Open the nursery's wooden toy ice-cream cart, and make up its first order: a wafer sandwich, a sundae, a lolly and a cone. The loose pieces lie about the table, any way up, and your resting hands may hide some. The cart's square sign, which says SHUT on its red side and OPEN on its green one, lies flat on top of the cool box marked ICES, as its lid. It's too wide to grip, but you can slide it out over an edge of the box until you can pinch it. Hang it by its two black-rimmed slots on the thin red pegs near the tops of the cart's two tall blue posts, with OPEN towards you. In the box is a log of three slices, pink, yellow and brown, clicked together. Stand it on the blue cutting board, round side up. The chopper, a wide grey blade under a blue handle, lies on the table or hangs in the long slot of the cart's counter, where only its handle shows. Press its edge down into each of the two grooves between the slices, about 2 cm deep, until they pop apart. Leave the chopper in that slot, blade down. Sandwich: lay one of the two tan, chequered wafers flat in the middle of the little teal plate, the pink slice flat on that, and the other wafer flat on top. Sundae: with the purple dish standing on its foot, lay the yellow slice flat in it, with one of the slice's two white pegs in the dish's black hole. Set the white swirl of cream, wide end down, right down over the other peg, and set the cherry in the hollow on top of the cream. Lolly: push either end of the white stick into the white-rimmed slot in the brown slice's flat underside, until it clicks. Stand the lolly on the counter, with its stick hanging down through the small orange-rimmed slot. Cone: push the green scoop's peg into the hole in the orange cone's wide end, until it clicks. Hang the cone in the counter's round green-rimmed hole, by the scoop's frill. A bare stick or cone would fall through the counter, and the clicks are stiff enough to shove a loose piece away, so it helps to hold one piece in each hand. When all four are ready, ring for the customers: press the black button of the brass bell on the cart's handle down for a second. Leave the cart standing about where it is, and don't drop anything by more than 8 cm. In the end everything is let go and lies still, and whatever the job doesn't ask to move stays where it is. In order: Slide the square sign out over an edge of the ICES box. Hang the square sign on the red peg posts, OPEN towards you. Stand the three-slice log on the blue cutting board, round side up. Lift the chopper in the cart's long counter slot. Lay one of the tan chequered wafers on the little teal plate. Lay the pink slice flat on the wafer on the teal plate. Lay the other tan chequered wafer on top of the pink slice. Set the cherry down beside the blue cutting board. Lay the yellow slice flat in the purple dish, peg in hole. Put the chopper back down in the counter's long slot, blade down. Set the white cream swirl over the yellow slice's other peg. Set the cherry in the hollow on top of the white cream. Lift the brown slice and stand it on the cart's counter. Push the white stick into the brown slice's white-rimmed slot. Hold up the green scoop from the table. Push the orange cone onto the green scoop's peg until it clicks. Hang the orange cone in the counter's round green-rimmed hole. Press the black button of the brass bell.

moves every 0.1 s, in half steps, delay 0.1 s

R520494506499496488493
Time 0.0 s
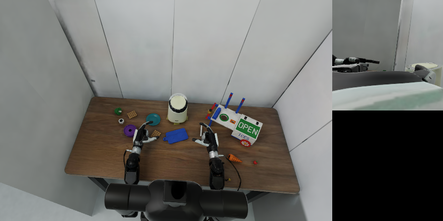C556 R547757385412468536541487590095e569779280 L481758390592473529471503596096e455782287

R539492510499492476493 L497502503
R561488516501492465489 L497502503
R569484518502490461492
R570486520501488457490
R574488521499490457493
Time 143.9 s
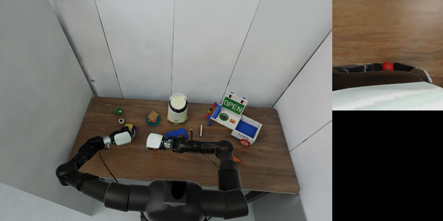C556 R485786372499600502400499508019e577738350 L442774396505553585600496496043e388729315

R503496505
R503498505
R501498504
hold
R500504502 L502508500
R501510504 L502514502
R498514502 L502516502498500498490
R500514500 L500516500
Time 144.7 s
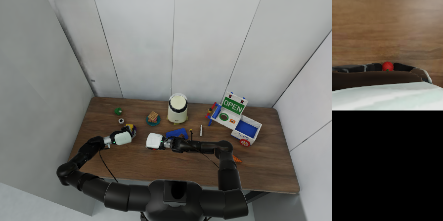C556 R485787373499600503400498508019e576739349 L442775396506553584600496496043e389730316

R500514498 L500516498
R499516496 L500518500
R499514496 L500516498e507520494
R499510494500498500525 L500510498500498500521e505516493
R499504496500498500525 L499510496498498498521
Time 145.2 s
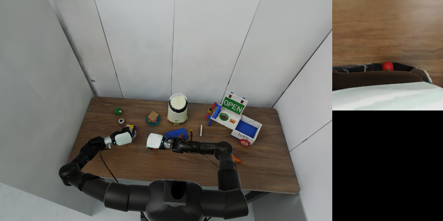C556 R485789373498600503400498508020e576740349 L442777396506553585600495496043e390732316

R499502496500500498515 L499508496498500500517
R499502496500500498505 L498506498498500500507
R497502497 L498504500500500500505
hold
hold
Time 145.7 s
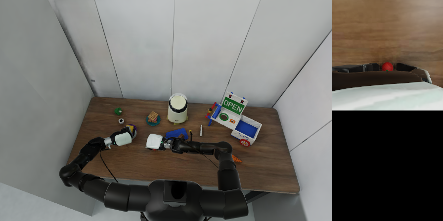C556 R485790373499600503400499508031e576740349 L442778396506553584600495497051e390733316

hold
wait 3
L500500498500500500460
L500500498500500500460
L500500500500500500462
L500500500500500500462
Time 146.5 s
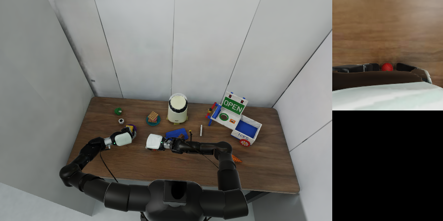C556 R485790373499600503400499508031e576740349 L442779396506554584600494497043e390733316

L500500500500500500462
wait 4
L500496502494500499490
L501492504489500498490
L502494502485500499490
L500494502485500499490
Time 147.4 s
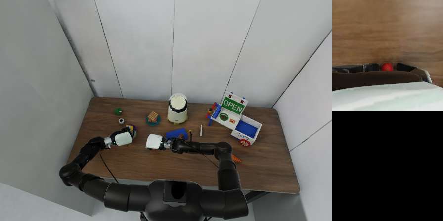C556 R485790373499600503400499508031e576740349 L442779396506557582600494497043e390733316

L500492502485500499490
L501492504485500499490
L501490506487500499490
L499490506487500499490
L497492507489498498490
